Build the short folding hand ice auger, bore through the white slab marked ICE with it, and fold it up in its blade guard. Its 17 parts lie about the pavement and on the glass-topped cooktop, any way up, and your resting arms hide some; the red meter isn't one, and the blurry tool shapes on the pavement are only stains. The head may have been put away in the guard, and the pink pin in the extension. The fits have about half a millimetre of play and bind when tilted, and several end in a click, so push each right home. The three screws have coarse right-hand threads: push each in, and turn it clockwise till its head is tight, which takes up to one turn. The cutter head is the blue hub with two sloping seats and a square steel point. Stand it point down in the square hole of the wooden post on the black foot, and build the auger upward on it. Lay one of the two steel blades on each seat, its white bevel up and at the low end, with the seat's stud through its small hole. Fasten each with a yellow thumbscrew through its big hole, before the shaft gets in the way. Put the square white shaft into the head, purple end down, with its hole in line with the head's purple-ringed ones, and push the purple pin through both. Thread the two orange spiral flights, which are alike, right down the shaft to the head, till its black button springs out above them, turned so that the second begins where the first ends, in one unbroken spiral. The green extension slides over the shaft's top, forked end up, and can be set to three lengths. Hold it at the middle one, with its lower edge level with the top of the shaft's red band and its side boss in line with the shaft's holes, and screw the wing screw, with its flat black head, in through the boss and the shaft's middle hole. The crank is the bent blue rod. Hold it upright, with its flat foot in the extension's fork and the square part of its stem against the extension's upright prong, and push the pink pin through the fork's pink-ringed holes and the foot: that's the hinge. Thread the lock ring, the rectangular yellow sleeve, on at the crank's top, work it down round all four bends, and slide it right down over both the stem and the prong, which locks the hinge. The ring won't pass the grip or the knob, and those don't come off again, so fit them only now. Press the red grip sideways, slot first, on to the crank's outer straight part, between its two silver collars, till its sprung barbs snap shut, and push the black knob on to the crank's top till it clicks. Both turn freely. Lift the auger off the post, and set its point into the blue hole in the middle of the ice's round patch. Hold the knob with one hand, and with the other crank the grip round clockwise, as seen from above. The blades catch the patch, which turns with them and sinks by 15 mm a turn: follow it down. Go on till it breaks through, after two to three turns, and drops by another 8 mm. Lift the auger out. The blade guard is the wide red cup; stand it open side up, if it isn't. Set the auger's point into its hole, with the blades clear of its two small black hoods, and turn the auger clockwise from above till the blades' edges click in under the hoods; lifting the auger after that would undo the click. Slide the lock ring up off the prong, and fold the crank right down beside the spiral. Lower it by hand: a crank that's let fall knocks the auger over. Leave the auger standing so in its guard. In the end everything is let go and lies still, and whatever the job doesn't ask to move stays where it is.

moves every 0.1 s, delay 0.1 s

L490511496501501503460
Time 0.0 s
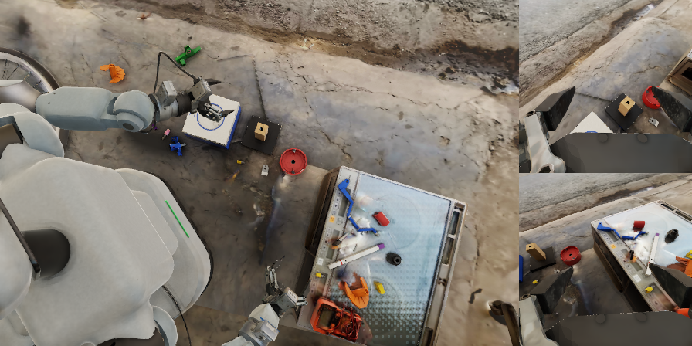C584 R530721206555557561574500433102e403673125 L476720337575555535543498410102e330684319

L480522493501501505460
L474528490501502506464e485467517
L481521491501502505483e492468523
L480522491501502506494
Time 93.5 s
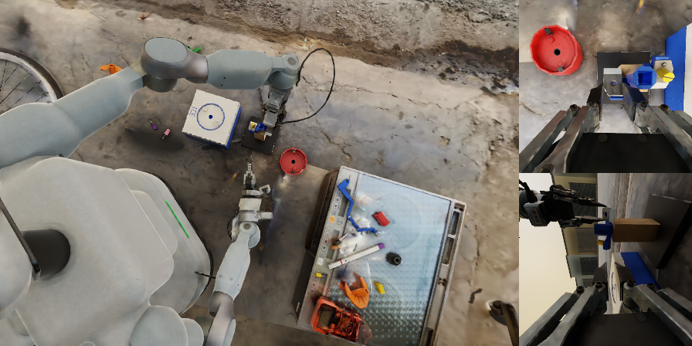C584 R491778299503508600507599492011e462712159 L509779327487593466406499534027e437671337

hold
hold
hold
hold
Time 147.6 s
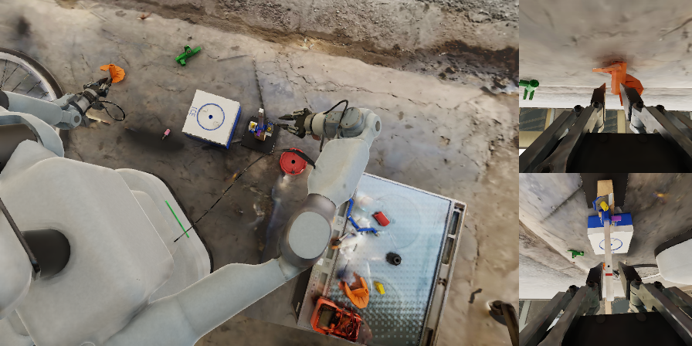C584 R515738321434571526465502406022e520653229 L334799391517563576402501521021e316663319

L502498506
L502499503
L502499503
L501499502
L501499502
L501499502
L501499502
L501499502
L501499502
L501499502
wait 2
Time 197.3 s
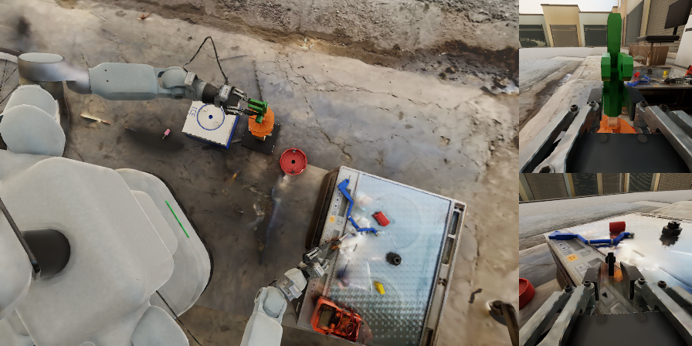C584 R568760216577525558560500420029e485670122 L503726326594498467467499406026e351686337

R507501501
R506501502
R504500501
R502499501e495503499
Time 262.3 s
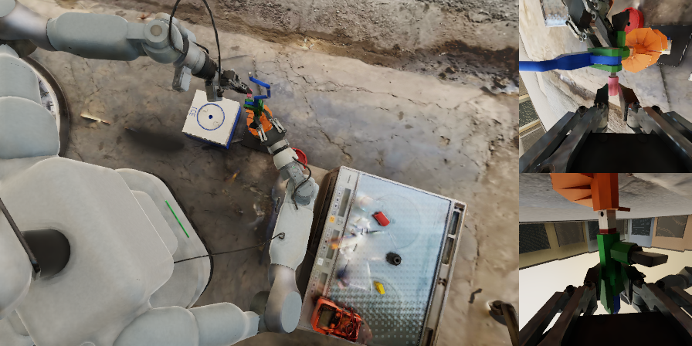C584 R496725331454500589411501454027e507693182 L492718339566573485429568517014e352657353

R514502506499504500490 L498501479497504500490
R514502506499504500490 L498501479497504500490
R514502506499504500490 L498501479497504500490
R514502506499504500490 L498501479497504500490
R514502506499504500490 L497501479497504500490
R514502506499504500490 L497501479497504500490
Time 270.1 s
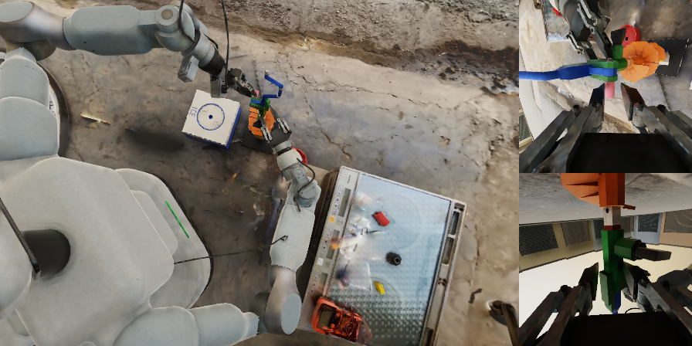C584 R502724331459498591409497459035e507694181 L495718337560575472427565518023e359663354

R491503498 L501499504
R492503498 L501499502
R492502498
R492502498
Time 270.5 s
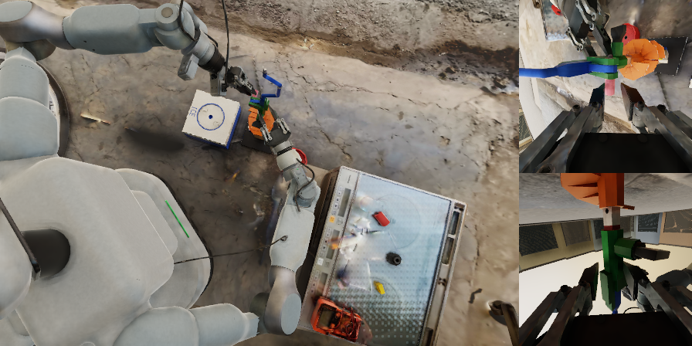C584 R501725331459498591409497459035e507694181 L495718338560575472426565518023e359662354

R492502499
R493502499
R493502499
R493502499
R492502499
R492502499
R494501499
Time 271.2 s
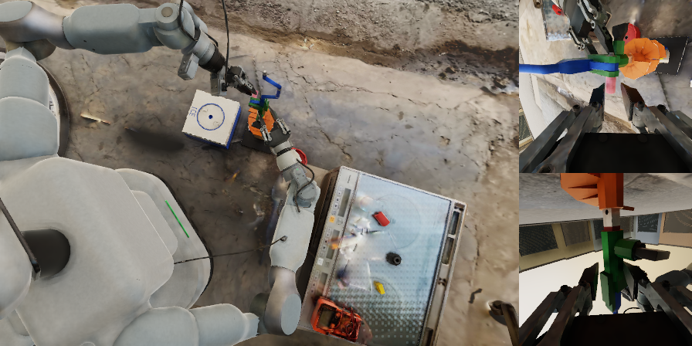C584 R501725330459499591409497459035e507694181 L495718338560575472427565518023e359662354

R494501499
R494501500
R495501500
R497500500
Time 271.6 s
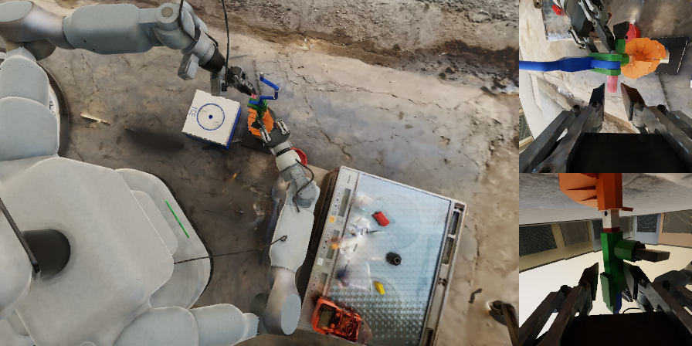C584 R500725330458499591409497458035e507694181 L495718338560575472427565518023e359662354

R497500500
R497500501
R498500501
R498499501
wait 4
R507500484500499500527 L490487504
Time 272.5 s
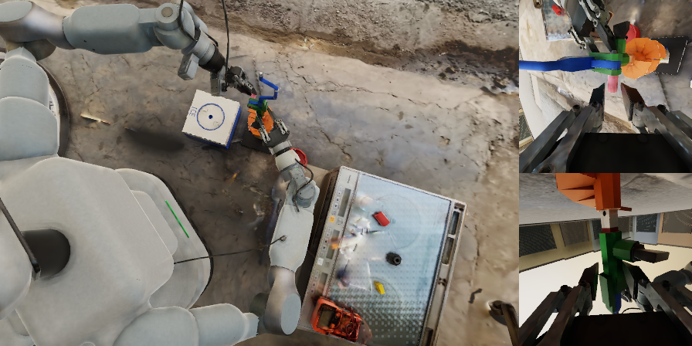C584 R500725330458499591409497458035e507693180 L495718338560575472427565518023e358661354

R514501468500499500527 L479474509
R531507454494507502519 L470461516
R536510448488514505505 L465457515
R535509444486515506500 L479473510
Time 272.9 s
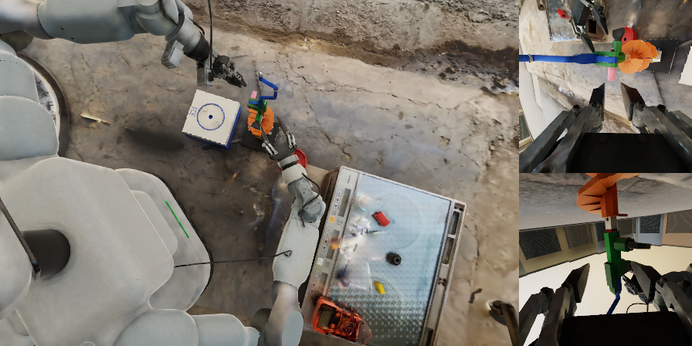C584 R509727317463503593407492464061e507690169 L485706342560575471427566517023e351652355

R531507445486514506500 L494492503
R532507446487514506500 L499501496
R533508446487514506500 L499501498
R534509446486514506500 L499501499
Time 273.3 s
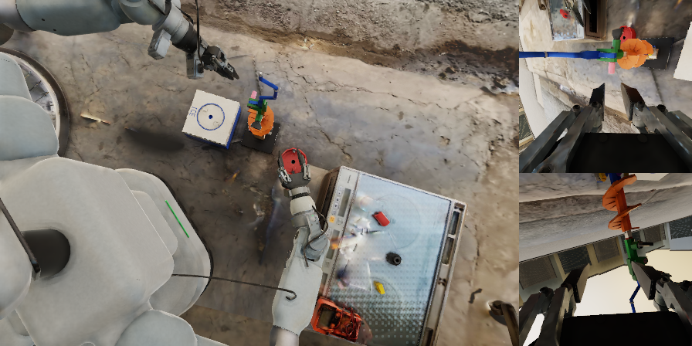C584 R524732294483521596403478488061e505678146 L482701344560575472427566518023e346645354

R534508446486514506500
R535508445486514506500e488469467
R535509445486514506500e488470472
R536508446486514505500
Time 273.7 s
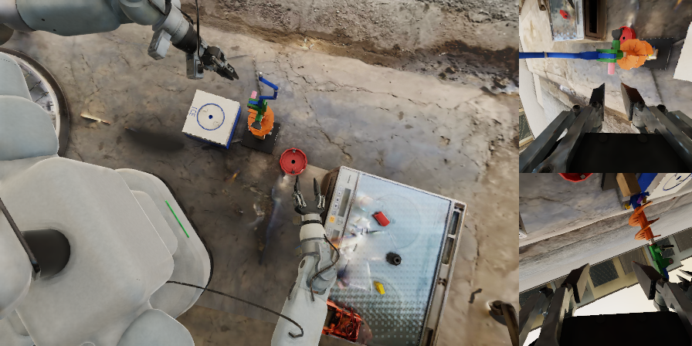C584 R539736271501540592406469514061e501664131 L482702344560575472427566518023e346645354

R535509445486514505500
R536508445486515506500
R536509445485515506500
R537508446486514505500
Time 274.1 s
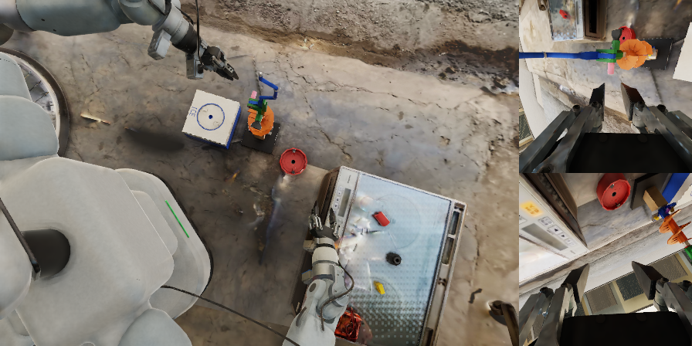C584 R554741248515559579415467541061e499652123 L482702344560575472427565518023e346645354

R538508446486514505500
R540508444485515505500
R540507444486515505500
R540506444486515505500
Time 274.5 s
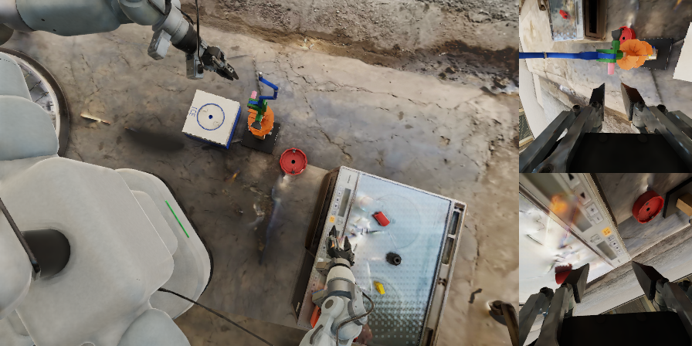C584 R568746226523576560429471564061e498645121 L482702344560575472427565518023e346645354

R541507443486515505500
R542506445486515505500
R541507446486515505500e506517508
R541506447487516505500
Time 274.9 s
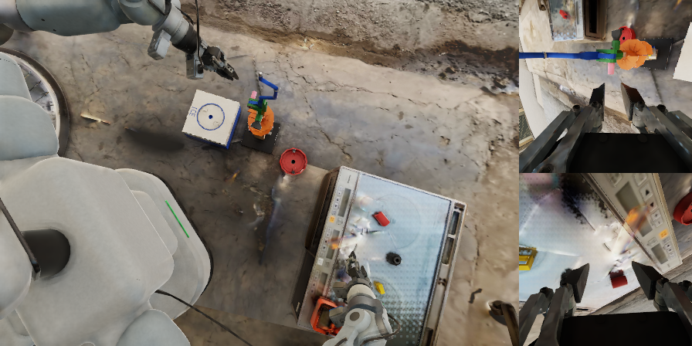C584 R583750202526589536447482583061e500645123 L482702344560575472427565518023e346645354

R540507446487516505500
R541508439485516505500
R545508432482517506500e544462541
R537502446486512504500e533470532
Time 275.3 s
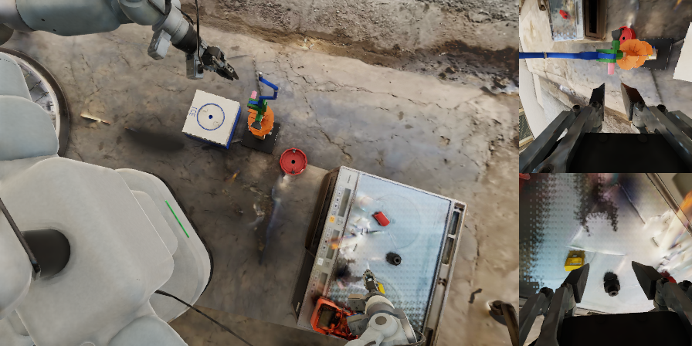C584 R595755186524595518464491593061e507643129 L482702344560575472427565518023e346645354

R528495460490508501500e520478521
R518491475495504498500
R505497493
hold
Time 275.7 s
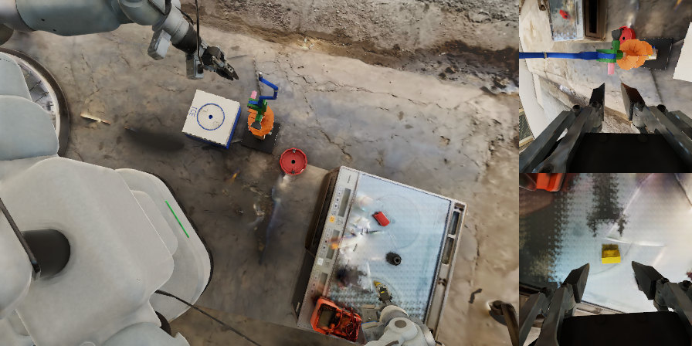C584 R603755174523597506472501596061e515636137 L482702344560575472427565518023e346645354

hold
R503508502500501500493
R506514503500501500493
R504514503499500501494
R503512499
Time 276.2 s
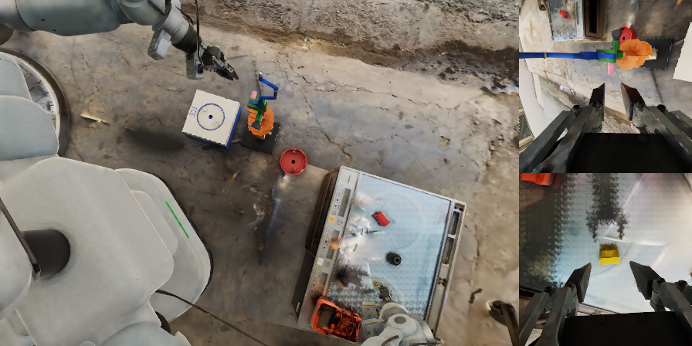C584 R604758176523597506473501596056e516637139 L482702344560575472427565518023e346645354

R503511500
R502511499e507497511
R501507500e507494509
R502504498
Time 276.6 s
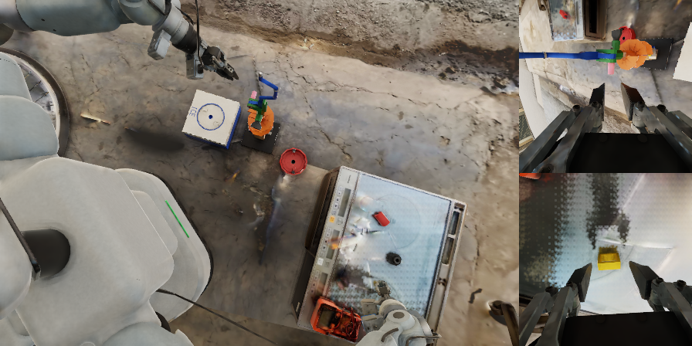C584 R605762176523597506473500596054e519638143 L482702344560575472427565518023e346645354

R503504499
R502506501
R501507500
R501507500e506497509
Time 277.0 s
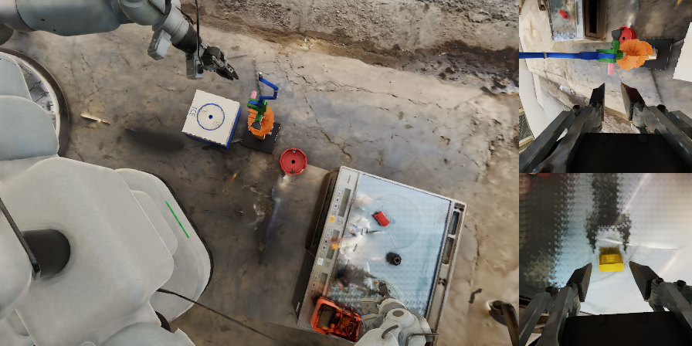C584 R606764176523597505473501596054e520638145 L482702344560575472427565518023e346645354

R501504500e505496507
R501501498
hold
hold
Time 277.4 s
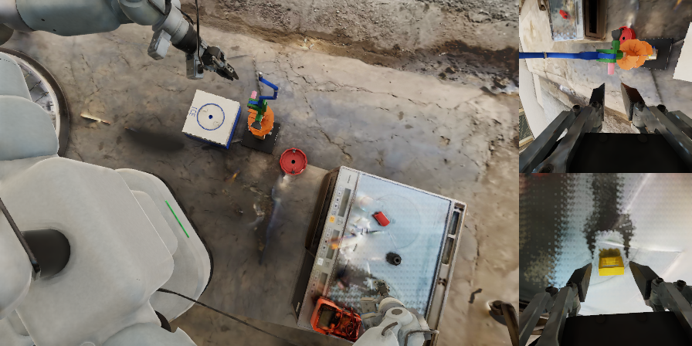C584 R606765176523597505473501596054e521637147 L482702344560575472427565518023e346645354

hold
R501499500500501500460
R501500500500500500460
R501500500500500500460
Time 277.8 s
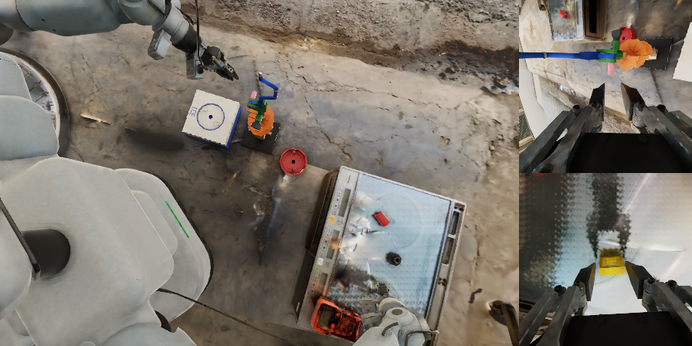C584 R606765176523597505473501596038e521637147 L482702344560575472427565518023e346645354

R500500500500500500468
R499500500500500500468
R499500500500500500468
hold
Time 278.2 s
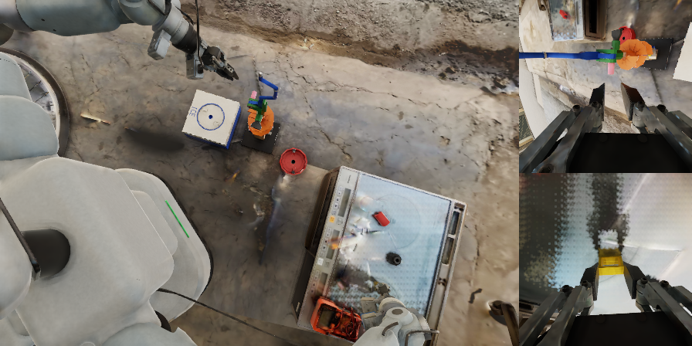C584 R606765176523597506473501596032e521637146 L482702344560575472427565518023e345644353

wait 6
R501485500 L500479497498498490500
R501470500 L500458494495497479500
R491459518505505503490 L495453494495497477500
R478456536509509507490 L493457491494498478500
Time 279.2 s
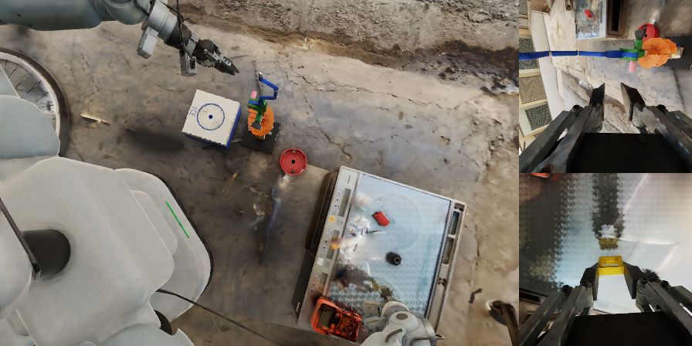C584 R605758176522597505476500597033e519633144 L484688343576558472443581513023e338630350

R474454546510510508490 L493459491494498479500
R474455542509510509490 L494459493494497479500
R473457539509510509490e497466502 L495455493494497477500
R474458537508510508490 L496455493494498477500
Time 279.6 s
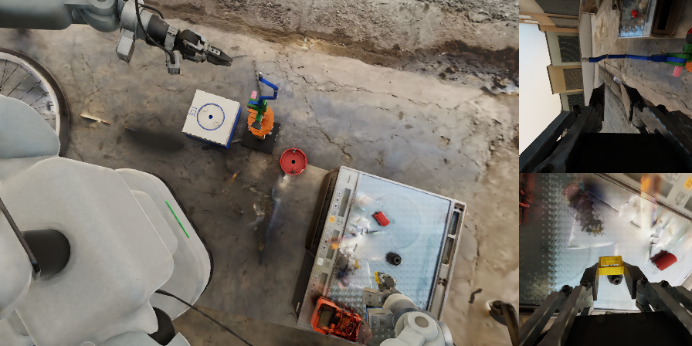C584 R594740193511598517493483598033e517622141 L482668340592526471474596504023e332611342

R473459540509510509490 L497476496497499488500
R472460542510511509490 L498496499e501495499
R473460542510511508490 Le502495500
R471461542510511509490
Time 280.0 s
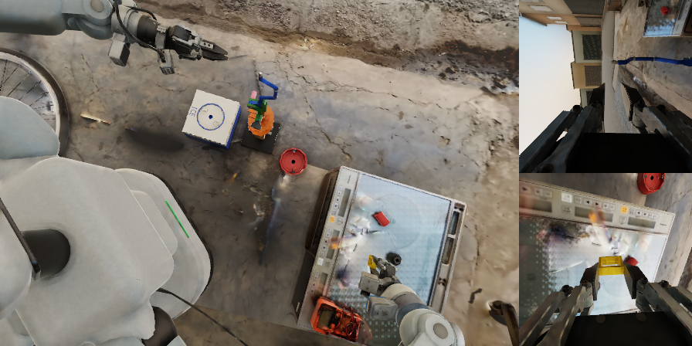C584 R583723210502595530514470595033e514615138 L481659338595511472489599500023e331608340

R471462544510511509490e492504489
R471463543510512509490e492509488
R470463546511512510490
R469463546511511509490
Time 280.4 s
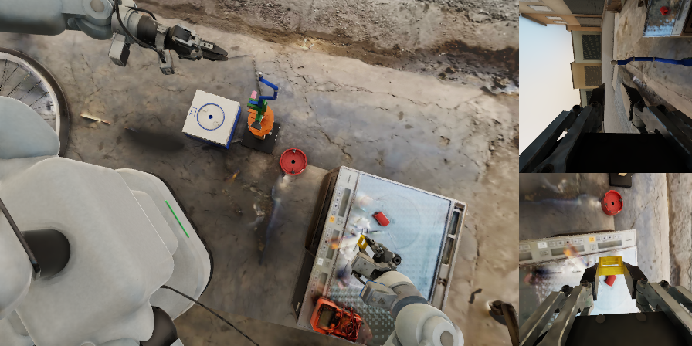C584 R571707228495590544536461585033e511616134 L481659338595511472489599500023e331608340

R469464545511512509490
R468465545511512510490
R468467546511511510490e497510494
R468467547511512509490e498512495
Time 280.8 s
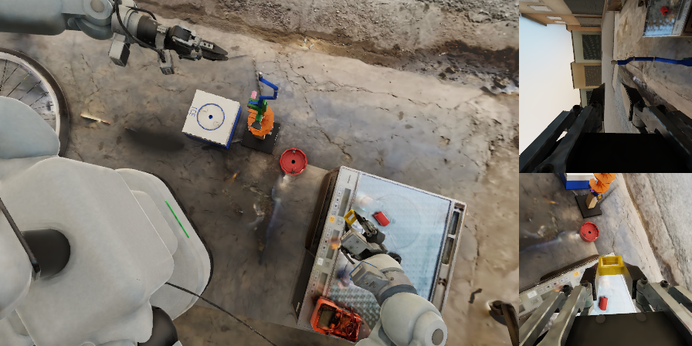C584 R558692246492581558557456569033e509616132 L481659338595511472489599500023e331608340

R466469548511513510490
R465470548511512510490
R465472547511512510490
R464473547511512510490
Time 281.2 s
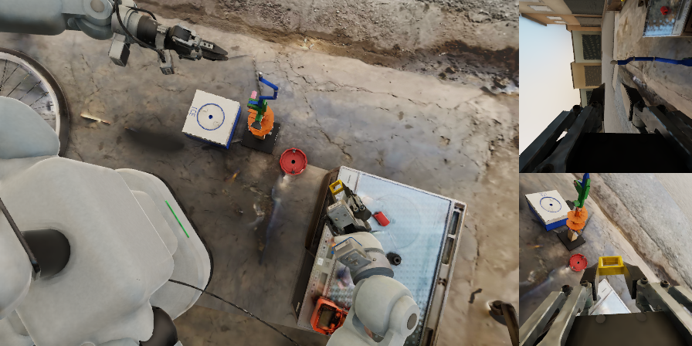C584 R546679266495569573576456547033e508619131 L481659338595511472489599500023e331608340

R462474548511512510490e507507506
R462476548511512511490e511508510
R461477549512512511490
R461479549511512510490
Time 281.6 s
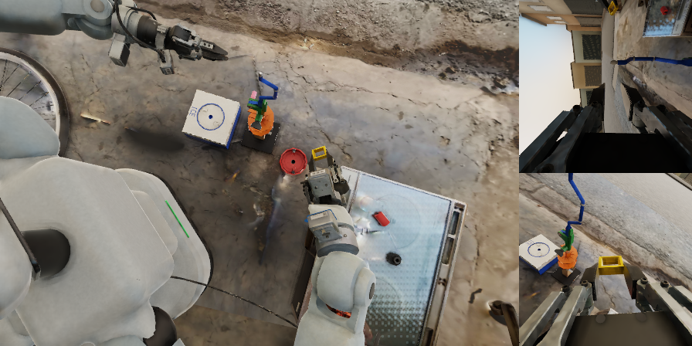C584 R534666286501554584591464522033e511620134 L481659338595511472489599500023e331608340

R459481549511512511490
R459482550511512511490
R459484550511512511490e531506550
R458484551512512511490e532513562
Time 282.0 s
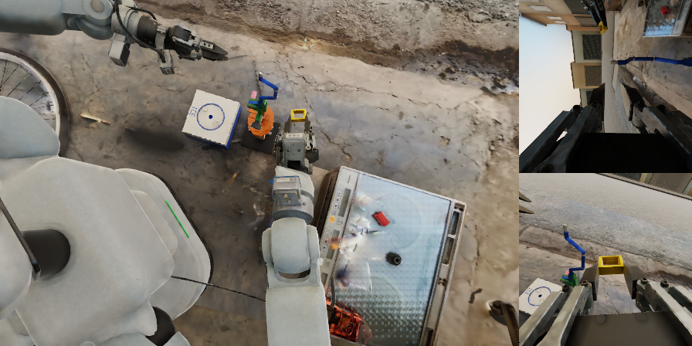C584 R520657306513540591597478496033e520619148 L481659338595511472489599500023e331608340

R459488549512512511490
R460492547511511511490
R469504536508508509490
R477515526505506506490e509528551
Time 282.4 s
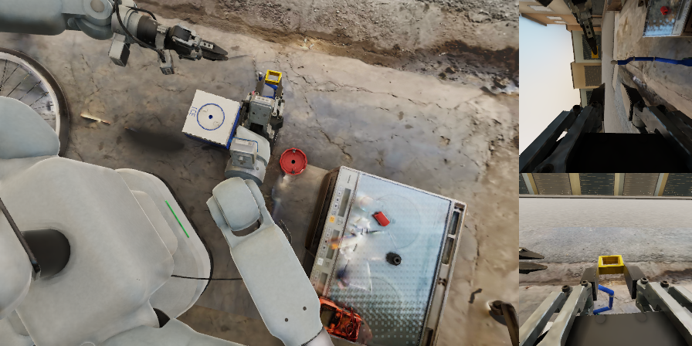C584 R506652325525527593597495476033e531623174 L481659338595511472489599500023e331608340

R491513513502504503490e504523526
R494507505
hold
hold
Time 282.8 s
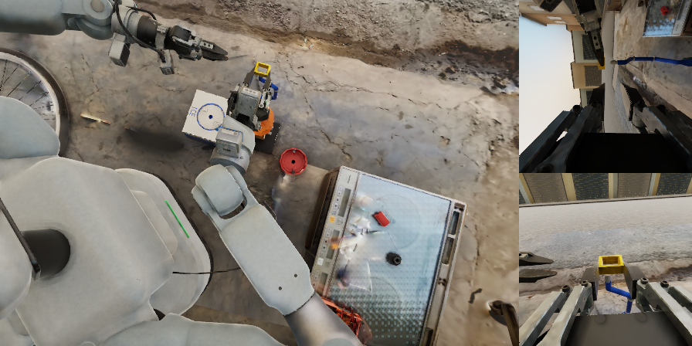C584 R502655330528526593596499472033e533630186 L481659338595511472489599500023e331608340

hold
R499504502503500499490
R496507503506500498490
R496519501503500499490
R497524500
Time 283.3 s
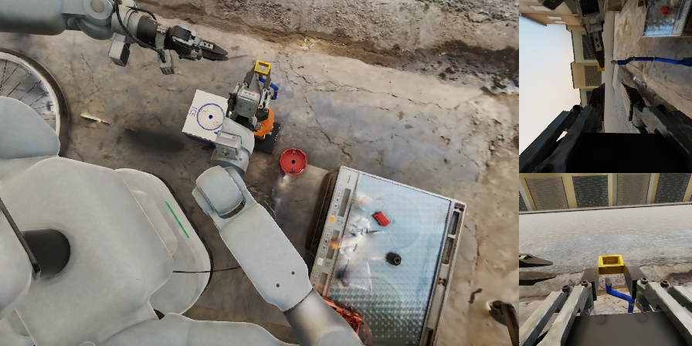C584 R502656330529519594596499471033e533632187 L481659338595511472489599500023e331608340

R499524500497500495490
R499523500495500489490
R498517500494500484490e500504511
R500511499494500482490e500502511
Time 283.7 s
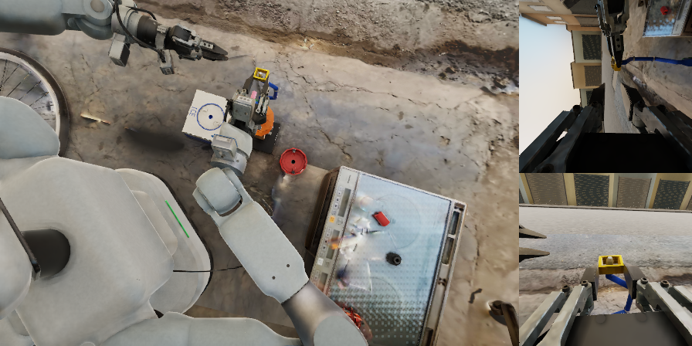C584 R502664330531519593595486471033e533634190 L481659338595511472489599500023e331608340

R499509499494499483490
R500508500493499482490
R501506500493500481490
R501505500494500481490
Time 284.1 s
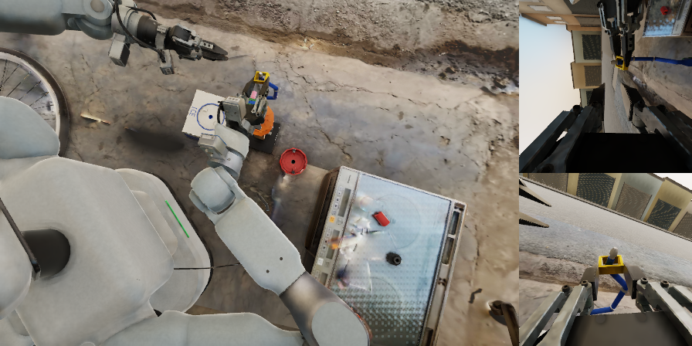C584 R502667330536518592588459474033e533633195 L481659338595511472489599500023e331608340

R503507499494500482490e499497511
R506509498493500482490e499497508
R510511496495500488490
R513511496498500494490
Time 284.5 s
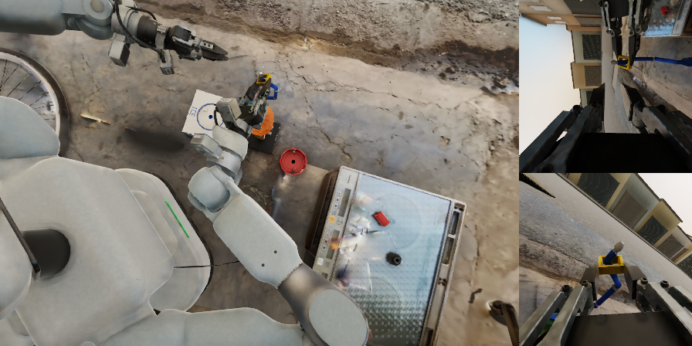C584 R503669330540516590574437478033e532631198 L481659338595511472489599500023e331608340

R516512495500500500490
R515511495501500504490
R512510495503501511490
R509509497504501517490
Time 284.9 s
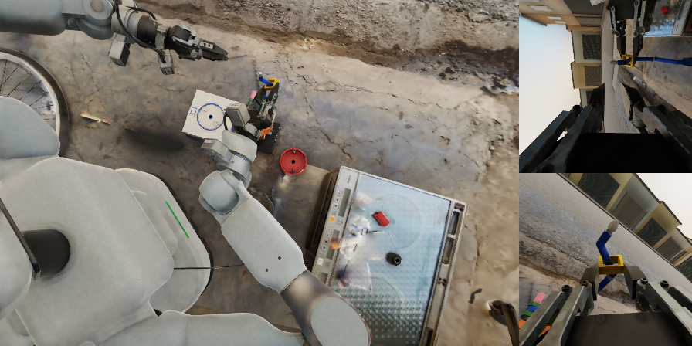C584 R509673328539516591576439478033e533631194 L481659338595511472489599500023e331608340

R506507498505500519490
R505504499506500518490
R504506498506501518490e498521481
R503506499506501519490e497523481
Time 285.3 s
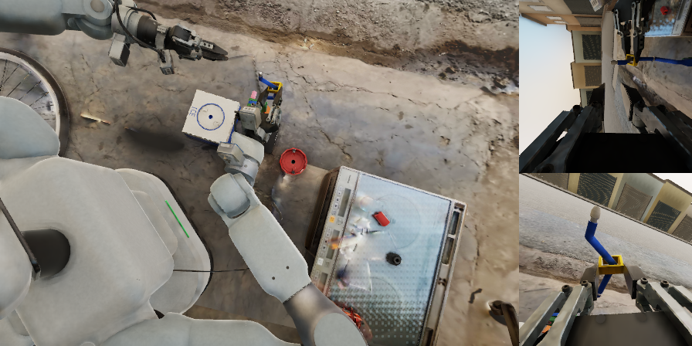C584 R511676328534519592589463474033e533636186 L481659338595511472489599500023e331608340

R503510499506501519490
R503512499506501518490
R502521499505500519490
R502527499506500519490
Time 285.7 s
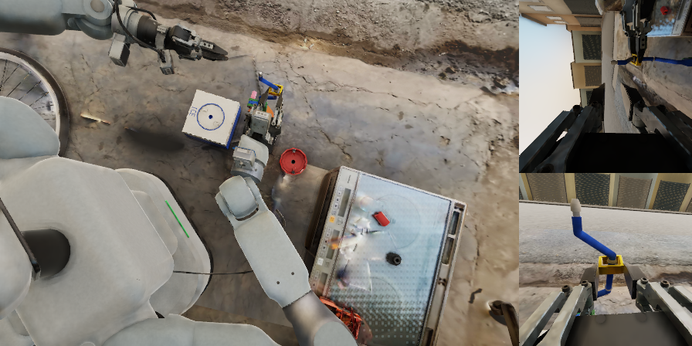C584 R511680327529519594596491472033e531644180 L481659338595511472489599500023e331608340

R503527499506501518490e492529487
R502525499505501519490e492528487
R501516499505501519490
R501509499505501518490
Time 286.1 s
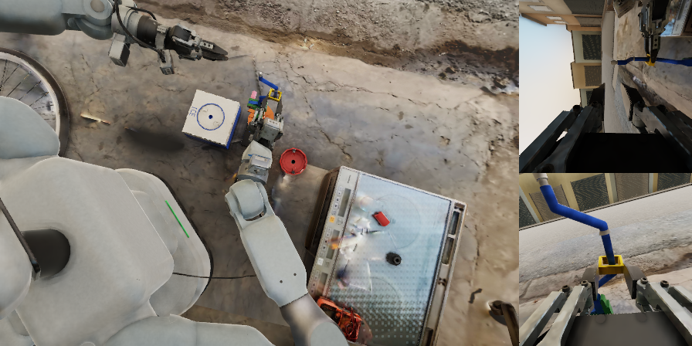C584 R511689327524519595594520472033e529653175 L481659338595511472489599500023e331608340

R500506500506500518490
R501506500506500519490
R500507500506501519490
R498506501506501518490e490522492
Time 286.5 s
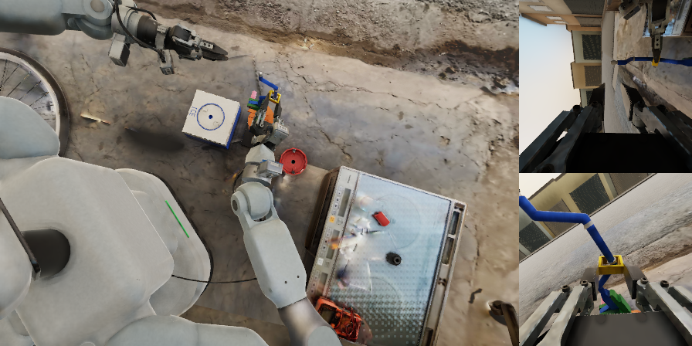C584 R510692328519517597585547475033e526659172 L481659338595511472489599500023e331608340

R493508502504500515490e490522495
R492509502503501512490
R488510504502500506490
R483511505
